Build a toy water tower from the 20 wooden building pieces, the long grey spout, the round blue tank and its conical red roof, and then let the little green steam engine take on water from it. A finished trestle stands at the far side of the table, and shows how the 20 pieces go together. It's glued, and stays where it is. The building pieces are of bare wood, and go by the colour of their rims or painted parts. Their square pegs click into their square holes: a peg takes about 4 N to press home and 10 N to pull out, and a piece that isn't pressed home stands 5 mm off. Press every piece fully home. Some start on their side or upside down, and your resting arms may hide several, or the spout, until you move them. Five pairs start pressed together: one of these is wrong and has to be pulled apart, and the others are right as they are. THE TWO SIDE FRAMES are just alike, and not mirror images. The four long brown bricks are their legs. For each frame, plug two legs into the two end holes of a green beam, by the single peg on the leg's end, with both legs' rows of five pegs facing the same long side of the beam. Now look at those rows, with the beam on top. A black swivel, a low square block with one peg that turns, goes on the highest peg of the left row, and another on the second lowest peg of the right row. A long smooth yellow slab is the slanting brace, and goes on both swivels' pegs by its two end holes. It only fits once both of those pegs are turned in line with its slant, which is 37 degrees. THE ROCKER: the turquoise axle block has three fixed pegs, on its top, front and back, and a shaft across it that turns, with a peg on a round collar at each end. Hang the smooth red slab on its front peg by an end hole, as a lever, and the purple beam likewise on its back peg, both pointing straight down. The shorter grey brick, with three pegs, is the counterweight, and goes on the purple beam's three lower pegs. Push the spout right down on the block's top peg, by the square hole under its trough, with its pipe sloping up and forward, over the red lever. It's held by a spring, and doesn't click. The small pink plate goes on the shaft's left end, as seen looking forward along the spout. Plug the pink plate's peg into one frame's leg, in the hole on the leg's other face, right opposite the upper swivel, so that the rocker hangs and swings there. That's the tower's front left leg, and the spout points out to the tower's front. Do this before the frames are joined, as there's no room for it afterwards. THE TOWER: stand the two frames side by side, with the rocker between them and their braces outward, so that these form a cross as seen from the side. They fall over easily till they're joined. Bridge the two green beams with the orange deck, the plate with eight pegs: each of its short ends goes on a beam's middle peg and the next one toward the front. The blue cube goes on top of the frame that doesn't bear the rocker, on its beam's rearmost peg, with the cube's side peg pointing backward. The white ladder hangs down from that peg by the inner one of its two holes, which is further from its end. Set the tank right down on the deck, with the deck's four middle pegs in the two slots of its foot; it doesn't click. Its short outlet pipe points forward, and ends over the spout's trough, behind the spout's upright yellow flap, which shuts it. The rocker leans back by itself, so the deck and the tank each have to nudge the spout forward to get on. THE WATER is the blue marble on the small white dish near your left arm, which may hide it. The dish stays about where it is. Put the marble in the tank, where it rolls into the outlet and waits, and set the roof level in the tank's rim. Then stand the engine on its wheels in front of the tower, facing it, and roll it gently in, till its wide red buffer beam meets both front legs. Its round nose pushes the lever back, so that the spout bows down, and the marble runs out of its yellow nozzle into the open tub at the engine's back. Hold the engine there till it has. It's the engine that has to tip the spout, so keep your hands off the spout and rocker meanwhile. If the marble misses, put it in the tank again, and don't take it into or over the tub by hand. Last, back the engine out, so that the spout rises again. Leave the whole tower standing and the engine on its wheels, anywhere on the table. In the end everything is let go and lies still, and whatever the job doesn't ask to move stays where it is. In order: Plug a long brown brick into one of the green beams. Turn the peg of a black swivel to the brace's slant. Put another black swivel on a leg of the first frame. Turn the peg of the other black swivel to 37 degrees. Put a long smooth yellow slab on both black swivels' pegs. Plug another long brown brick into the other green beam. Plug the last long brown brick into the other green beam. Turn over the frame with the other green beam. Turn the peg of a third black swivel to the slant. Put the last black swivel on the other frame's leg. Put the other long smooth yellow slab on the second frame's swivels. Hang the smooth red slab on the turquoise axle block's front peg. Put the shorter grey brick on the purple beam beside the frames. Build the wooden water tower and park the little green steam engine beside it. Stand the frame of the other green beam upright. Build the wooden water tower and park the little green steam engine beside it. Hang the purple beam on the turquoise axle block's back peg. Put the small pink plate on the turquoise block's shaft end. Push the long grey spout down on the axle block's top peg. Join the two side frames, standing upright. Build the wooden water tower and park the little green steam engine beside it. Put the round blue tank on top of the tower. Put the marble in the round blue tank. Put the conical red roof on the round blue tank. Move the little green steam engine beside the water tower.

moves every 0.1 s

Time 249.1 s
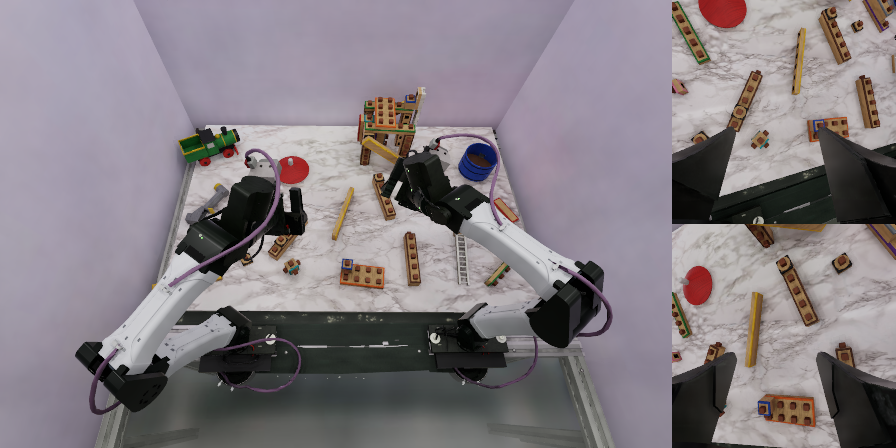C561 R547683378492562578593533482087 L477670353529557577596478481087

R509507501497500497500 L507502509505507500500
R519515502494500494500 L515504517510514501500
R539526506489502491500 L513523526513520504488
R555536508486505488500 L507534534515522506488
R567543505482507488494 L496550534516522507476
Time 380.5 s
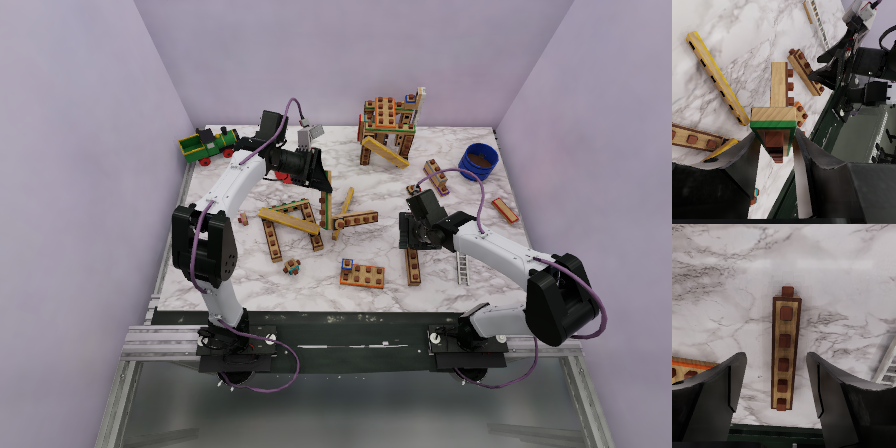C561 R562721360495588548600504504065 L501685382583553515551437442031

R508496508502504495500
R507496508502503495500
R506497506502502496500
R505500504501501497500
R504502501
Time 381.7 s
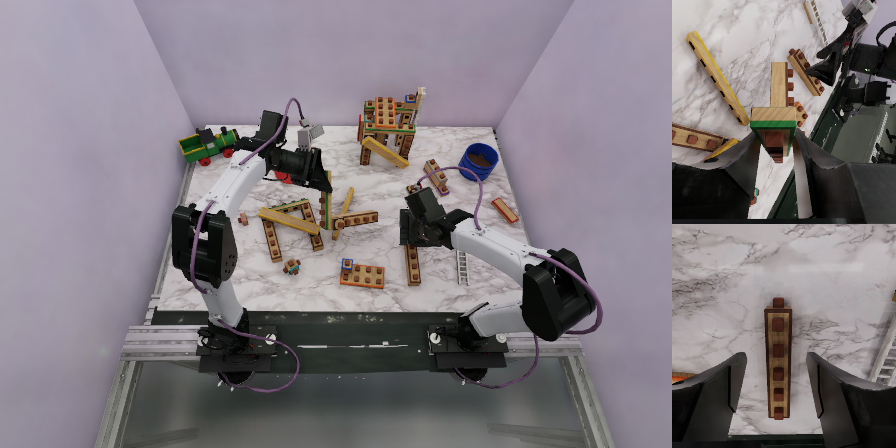C561 R564723363500586550600500500065 L501685382583553515551437442031

R499538502501500501500
R500533499
R500527499501500501500
R499516500
R498509501
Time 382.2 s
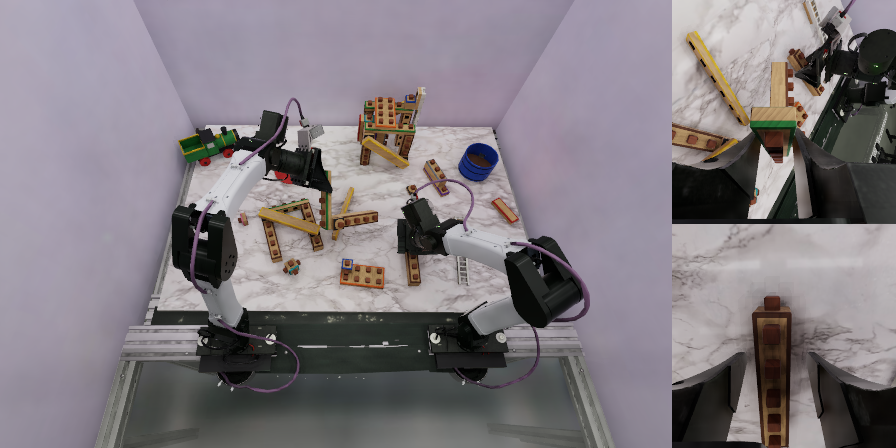C561 R564733361502587548600498500065 L501685382583553515551437442031

R498505502
R499505500
R500505499
R501505498
R501505498
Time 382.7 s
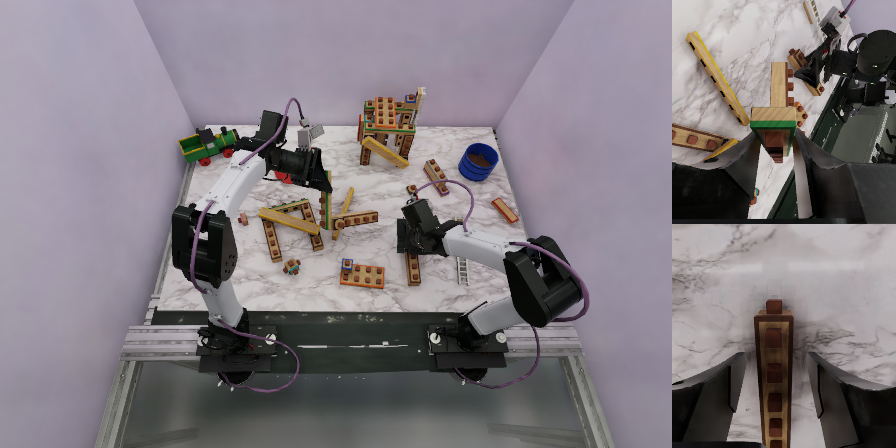C561 R564734362501587550600499500065 L501685382583553515551437442031

R500503499
hold
hold
hold
hold
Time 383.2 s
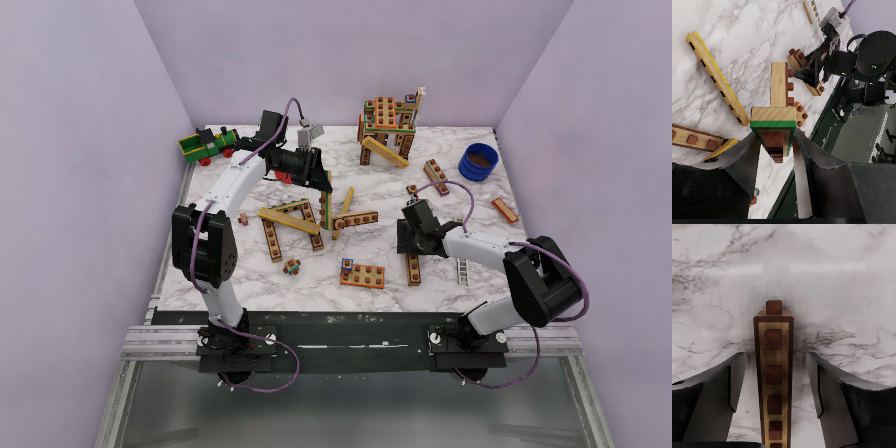C561 R564734362500586550600500500065 L501685382583553515551437442031

R500501499499500500460
R500501499499500500460
R500500499499500500460
R500500499499500500470
R500500499499500500470
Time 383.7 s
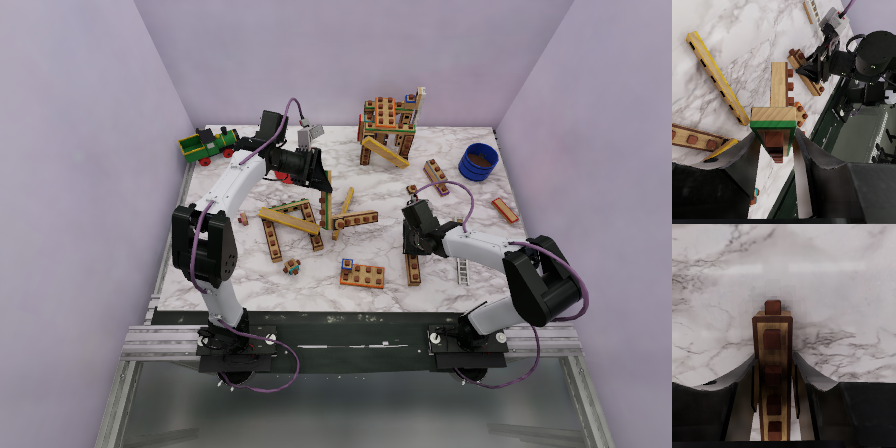C561 R564734362501586550600500500031 L501685382583553515551437442031

R500500499499500500470
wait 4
R500492493496494499490
R500484487493489498490
R491468491493475499490
R481451496494463501490
R469433509501452505490
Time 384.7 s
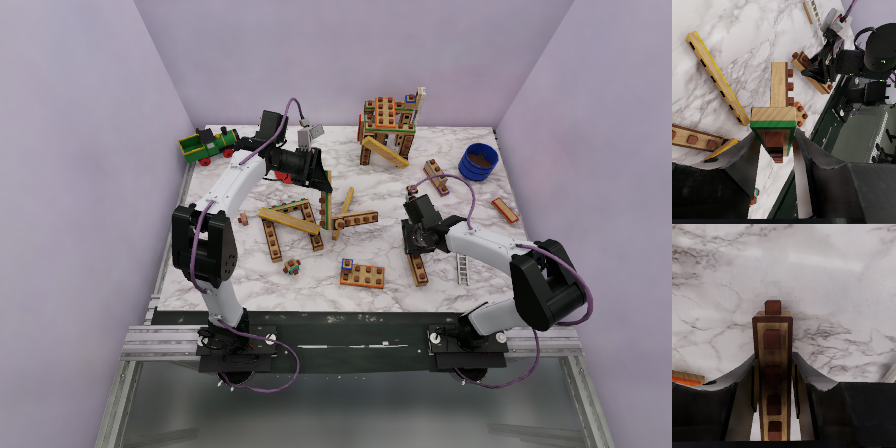C561 R563728361493589544598499519031 L501685382583553515551437442031

R463423515506444508490
R462423515513440509490 L501500501
R463425513517437509490 L501499501
R462434512523437509490 L505498502499498498490
R460440513528437509490 L509499502498497497490
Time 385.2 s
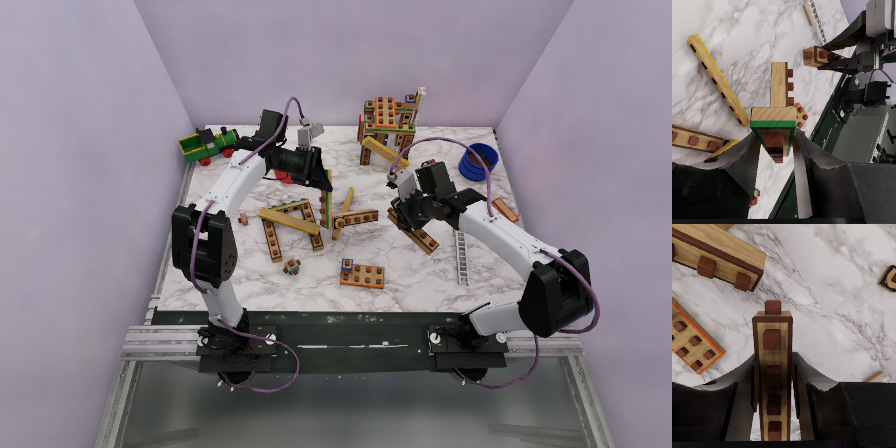C561 R551705370457580541567497574031 L501684383584552516551437441031

R460454513533439510490 L521504491493496496490
R459462513537440511490 L532511479488497495490
R461471514540444513490 L540521462482498495490
R463479513540448513490 L541523451480499496490
R467490505533458511490 L534517453483498496490
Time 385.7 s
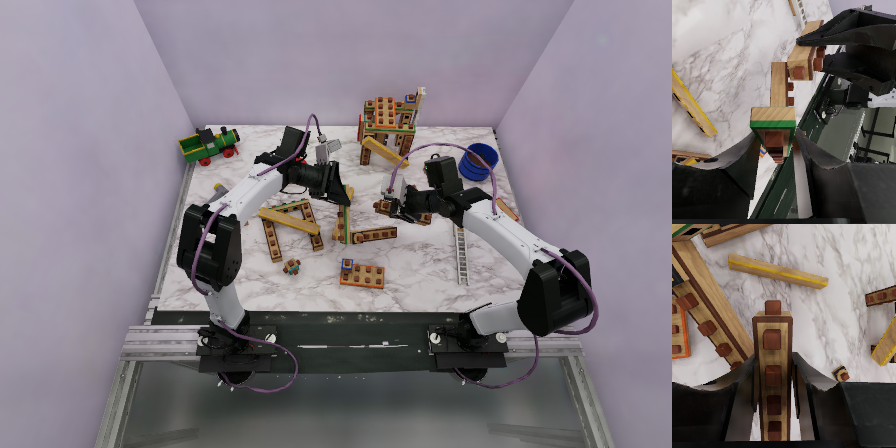C561 R542700375429563531515470594031 L515691373586550506547426452031

R469494501526466510490 L526511458486498497490
R467488495519475509490 L516506470491497498490
R465482491513481508490 L510505478493497499490
R471480492509487507490 L504504487496496500490
R476482491506489507490 L500503492497496501490
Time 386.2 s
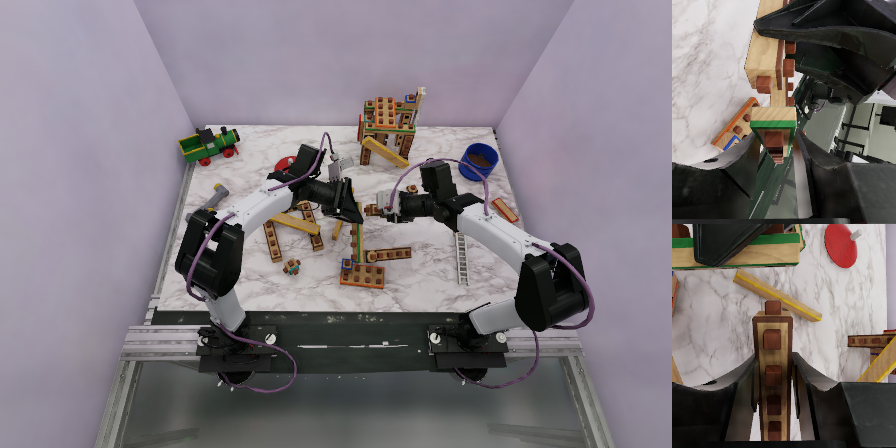C561 R536701374421556525497455589032 L522693363588548500544420459031

R483484494504492506490 L497502495498496501490
R487485495504493506490 L496502496499497501490
R487486495503493505490 L496502496499497501490
R487486495503493505490 L496503495499497502490
R489487495502494505490 L496502496
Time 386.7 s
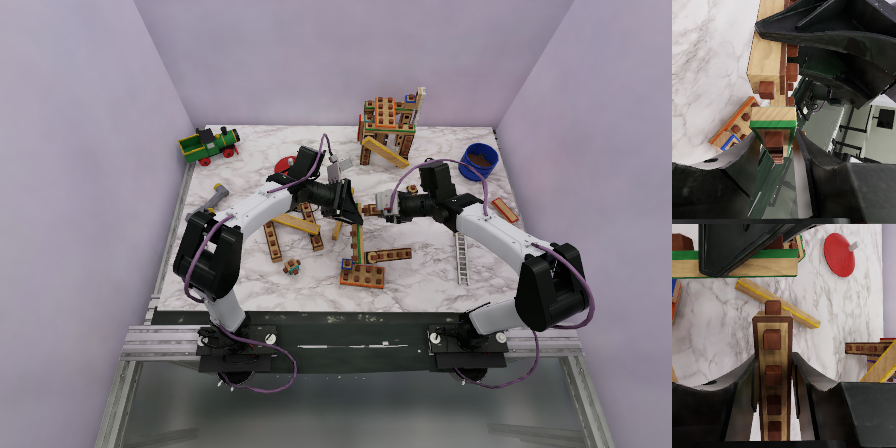C561 R534699374419554523494454589032 L521693362587549502545420461031

R491488497502496504490 L498501498
R494490499502498503490
R497492501 L500503499
R499493502 L500503499
R500494502
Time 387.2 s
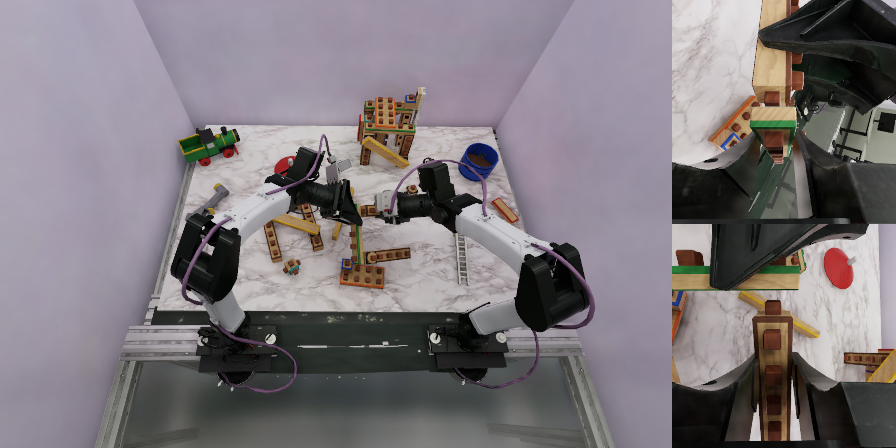C561 R532698373417551520493453588032 L521694362587549503547420462031

R501495502
R501495502
R501496501
R501498501
hold
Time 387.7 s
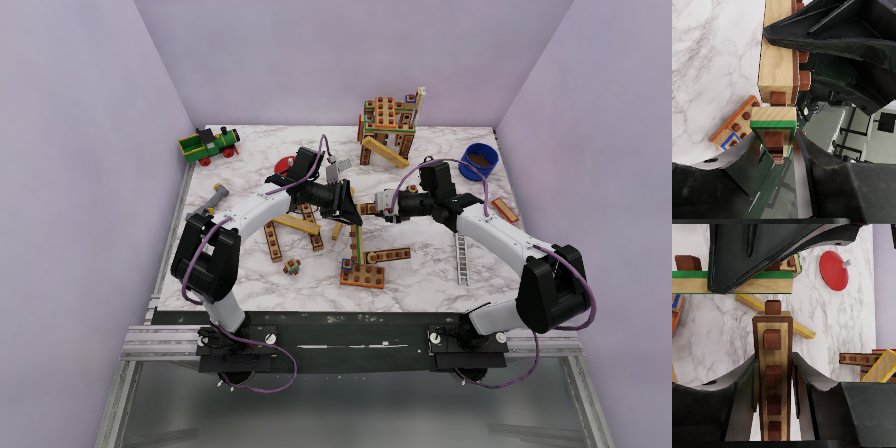C561 R532696373416550521493452587032 L521694362587549503547420462031

R501502501
R501502501
R501502501
R501502501
R501502501
R501502500
R501502500
R501502500
R500502500
R498502499500500500490
R498502500
R498502500
R498502500
R498502499
R498502499
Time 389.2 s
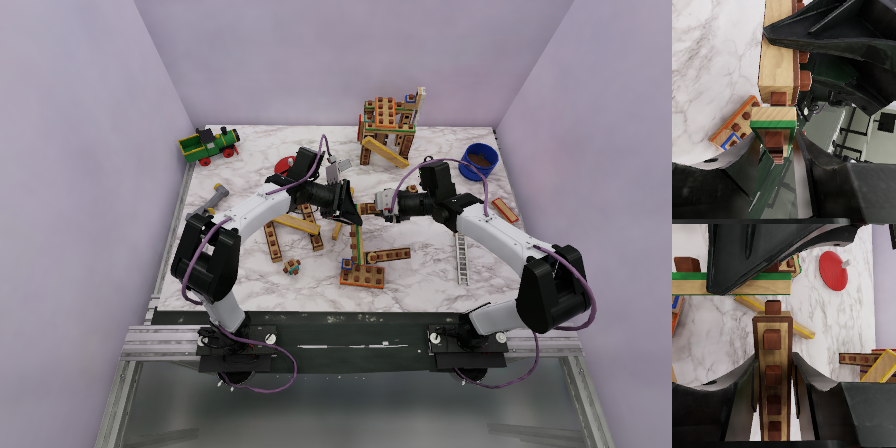C561 R531696373416550521493451587032 L521694362587549503547420462031

R499502499
R500503500
R501503500
R501503499
R501504499
R501503499
R501504499
R501504499
R501503499
R501503499
R501503499
R501503499
R501503499
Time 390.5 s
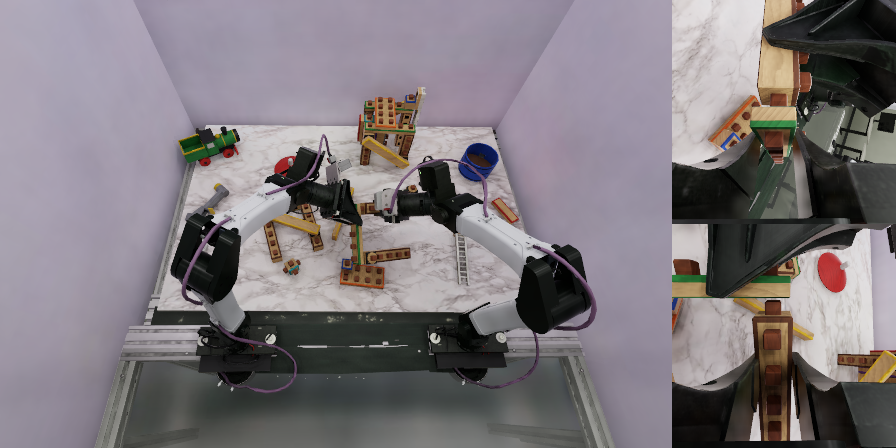C561 R531696373416550522493451587032 L521694362587549503547420462031

R500503499
R500502499
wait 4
R498500500
R498500500
R498500500
R498500500
R498499500
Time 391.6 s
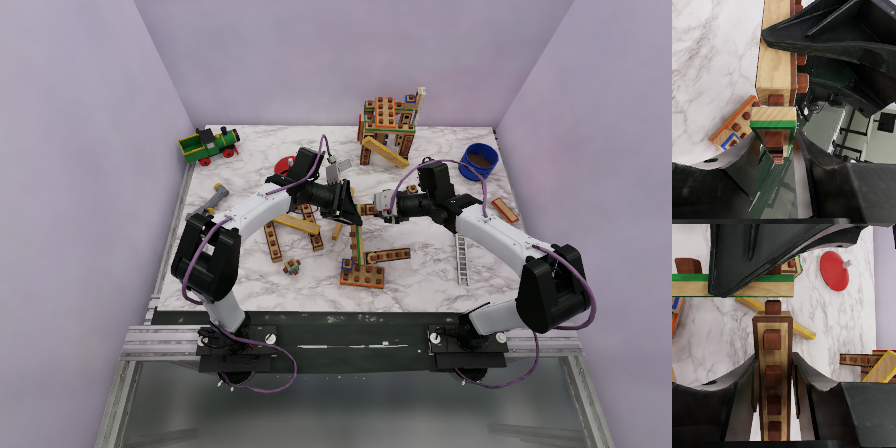C561 R531697373416550521493451587032 L521694362587550503547420462031

hold
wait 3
R499498500
R497498500
R497497499
R497497499
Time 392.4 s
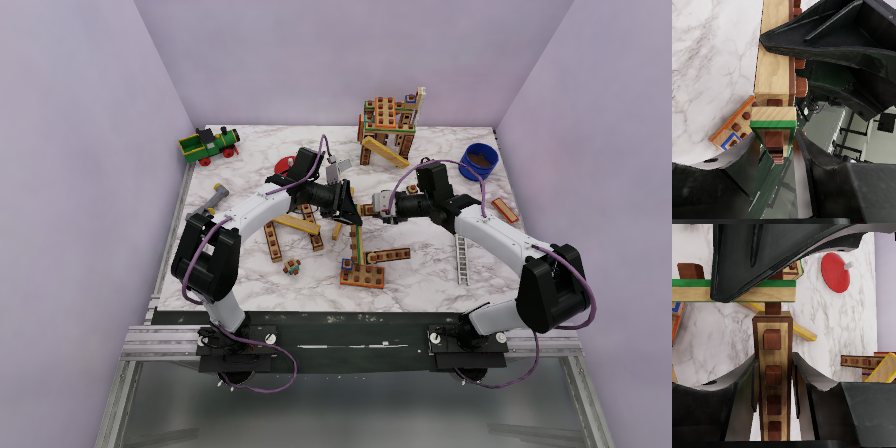C561 R530697372416551521493452587032 L521694362587550503547420462031

R498497500
R498496500
R498496500
R498496501
R499496501
R499496500
R498496500
R498496500
R499496500
R499496500
R499496501
R499496501
R499497500
R499497500
R499496501
R499497500
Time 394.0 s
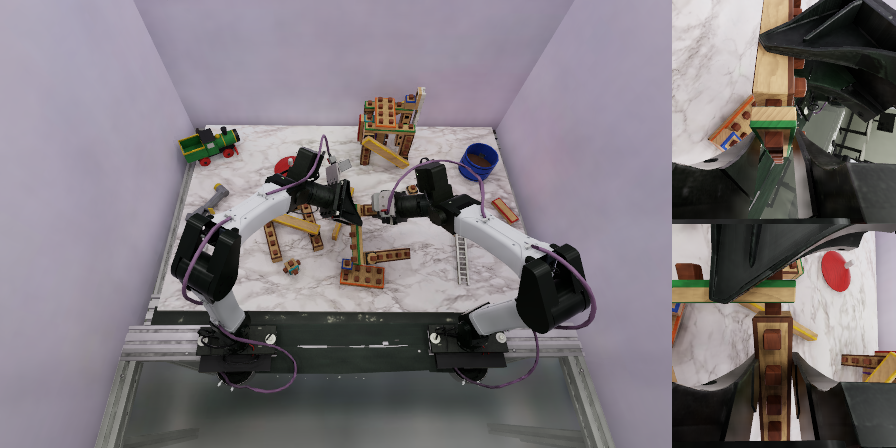C561 R530697372417551522493452587032 L521694362587550503547420462031

R499497500
R499498500
R499498500
hold
R499498500
hold
hold
R500499500
R500500499
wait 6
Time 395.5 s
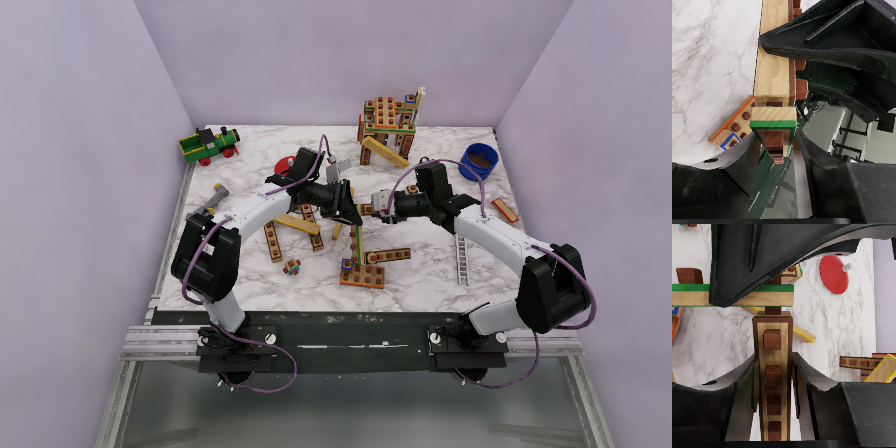C561 R529696372416550521493451587032 L521694362587549503546420462031

R502501500
R501502499
R501501499
R500501499
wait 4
R492493496501497502490 L501500501501500500490
R483486493502494506490 L502500503502500500490
R476477489504490509490 L505502504503500500490
R470468485505486513490 L507503505504500500490
R467463482506484514490 L509505505504501500490
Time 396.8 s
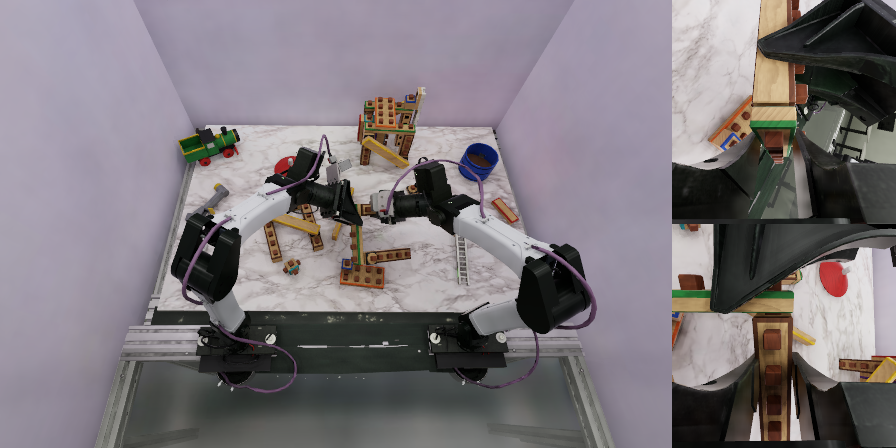C561 R528696372416549521493451587032 L521694361587549502546420461031

R463457479508481516490 L510506505504501500490
R464457479508481516490 L510506505504500500490
R465458480508482516490 L509505505504500500490
R468461482507484514490 L509506504503500500490
R470464484507485512490 L509506503502500500490
R479475489505490508490 L506505502501500500490
R487485495503495504490 L503503501500500501490
R495493498501498501490 L500501501500499500490
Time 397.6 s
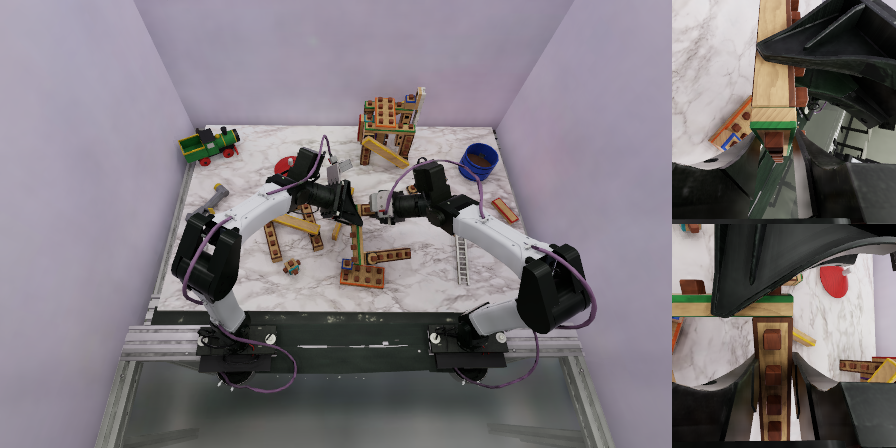C561 R528696372416550521493451587032 L521694361587549502546420461031

R502501502500501499490 L498499501
L498498501
L498499501
L499499501
L498498501
L498499501
L499499501
L499499500
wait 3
R500499501500501499535
R501499501500501499535
R501499501500501499533
R502503499 L500497501
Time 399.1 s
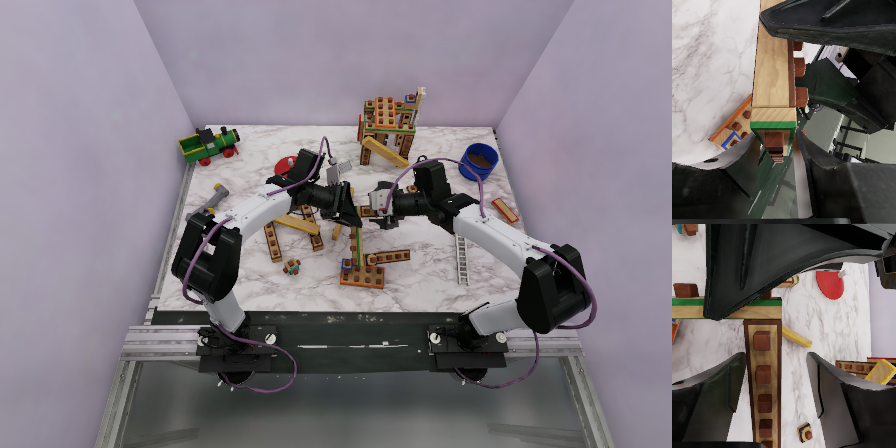C561 R527694372415549521493450586065 L521695361587550502546420461031

R503506498 L500496502
R502506498 L500496501
R502505498 L500496501
R502505497 L501496501
R502505497 L500496501
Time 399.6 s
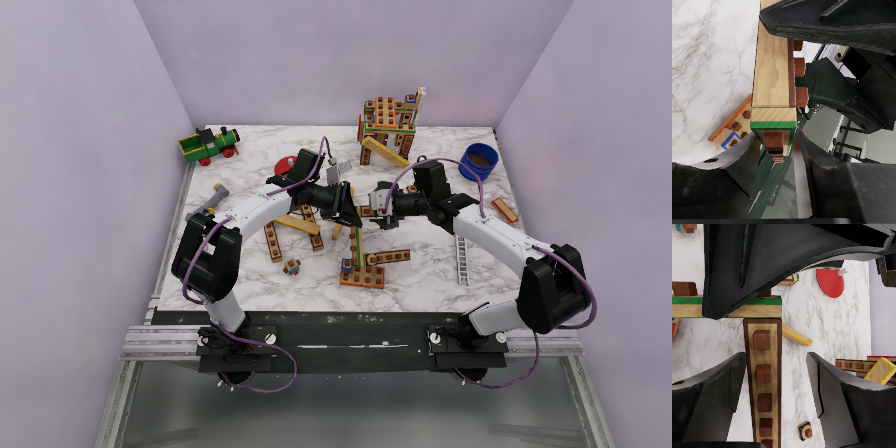C561 R528695372416550522493450586065 L521695361587550502546420462031

R502504498 L500496501
R501504498 L500496501
R501504498 L500496501
R501504498 L501497501
R501503498 L501497501
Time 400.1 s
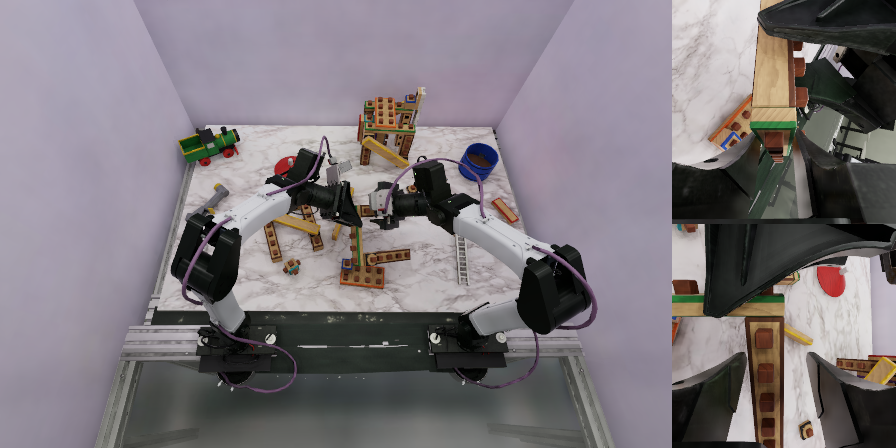C561 R528695372416550522493451587065 L521694361587549502546420461031

R500503499 L501498501
R500503499 L500498502
R500502499 L500498502
L500498501
hold
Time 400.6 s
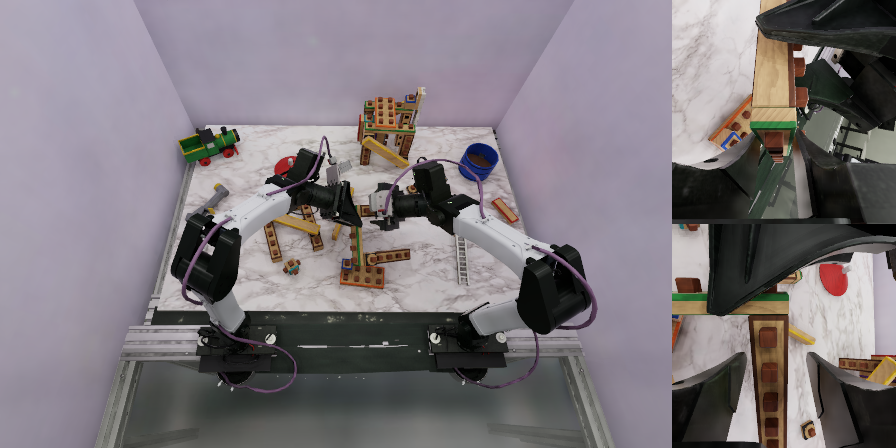C561 R528696372416550521493451587065 L521694361587549502546420461031

hold
hold
hold
hold
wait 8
R509496488497498498500 L500501500
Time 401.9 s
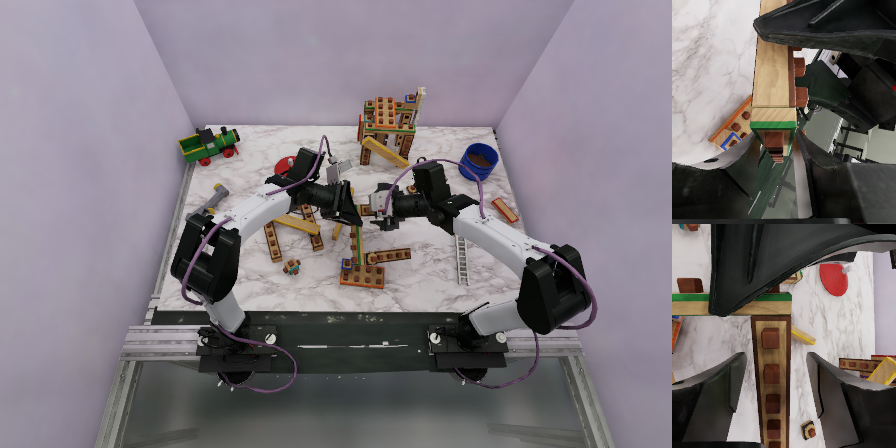C561 R528696372416551521493451587065 L521694361587549502546420461031

R518493476494497495500 L500502500
R521469468499494495500 L499504499499500501490
R520445465506491496500 L497505499500500502490
R507432472515487500500 L488503504502498504490
R497432476519485502500 L479500510505495507490
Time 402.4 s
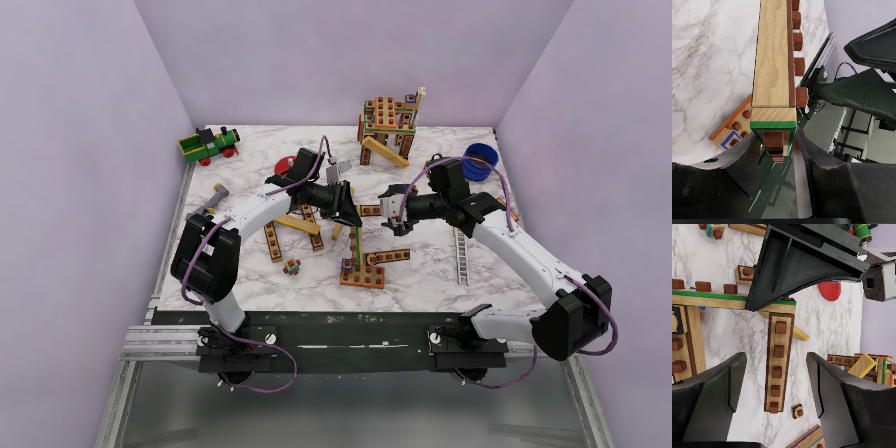C561 R533680362417552520485444582065 L520694361586550503547421461031

R492469483516486502500 L462491520510491509490
R488502488511488501500 L449482529515488511490
R492539492504492500500 L436475532518485513490
R496563494500495499500 L429473530518484515490
R499562494499497499500 L424475521517484517490
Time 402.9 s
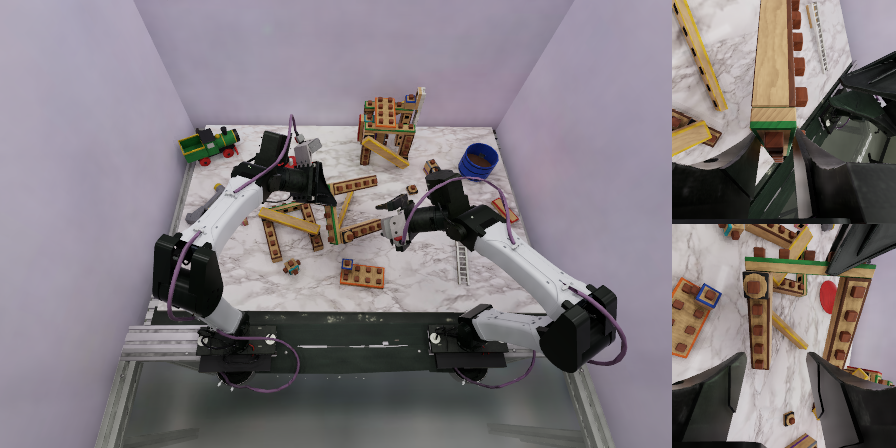C561 R532689356417553515476440576065 L500683372578556529562435457031

R500550495500497501500 L422479514515484519490
R498529498502498502500 L420482505513485521490
R497518500503498503500 L419482499511485523490
R496506503503498503500 L419482490510485524490
R495500504503498503500 L419483484508484525490
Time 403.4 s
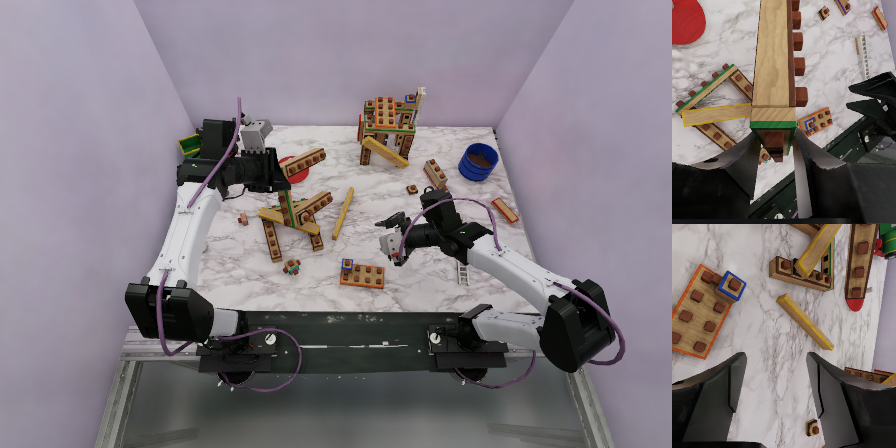C561 R534702354417554514475442577065 L471669374556561556583459462031

R495497503502498502500 L421485475507484526490
R496498502501498502500 L423485469505484527490
R497499501 L427487464504484527490
R496499501 L430488461503484527490
R497499501 L441494466503485523490
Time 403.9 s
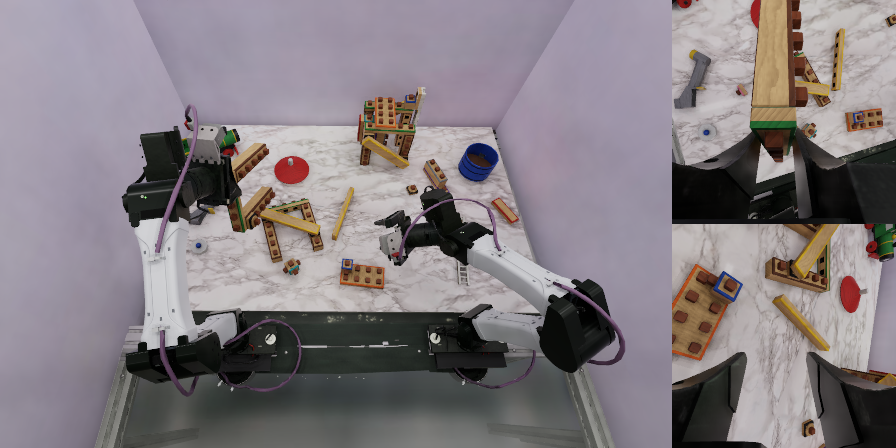C561 R533701354417553514475440576065 L445658361524564573597488479031

R497499501 L451498471503486520490
R498499500 L468517483500491513490
L480537491496495508490
R500498501 L489551498492498503490
R500498501 L491552503491499502490
